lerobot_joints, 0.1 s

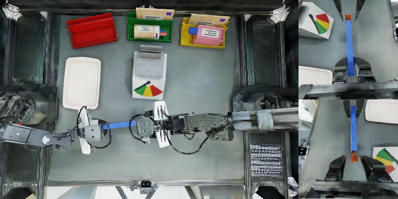R joints 7 8 28 -2 15 3, -56 2 80, -7 61 -79, 99 12 0, 37. L joints -25 -11 58 69 22 -95, -70 149 60, 7 -64 -76, -99 -12 0, 17. Camera -10 -1 705, 7 -2 -100, 0 -100 2
{"right_j1.pos": 7.4, "right_j2.pos": 8.4, "right_j3.pos": 27.9, "right_j4.pos": -1.7, "right_j5.pos": 15.5, "right_j6.pos": 2.8, "right_grip.pos": 57, "left_j1.pos": -25.5, "left_j2.pos": -11.5, "left_j3.pos": 57.9, "left_j4.pos": 69.0, "left_j5.pos": 21.7, "left_j6.pos": -94.7, "left_grip.pos": 26}

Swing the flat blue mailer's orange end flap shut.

{"right_j1.pos": 7.2, "right_j2.pos": 8.0, "right_j3.pos": 28.7, "right_j4.pos": -1.9, "right_j5.pos": 15.1, "right_j6.pos": 3.2, "right_grip.pos": 20, "left_j1.pos": -25.5, "left_j2.pos": -11.5, "left_j3.pos": 57.9, "left_j4.pos": 69.0, "left_j5.pos": 21.7, "left_j6.pos": -94.7, "left_grip.pos": 0}
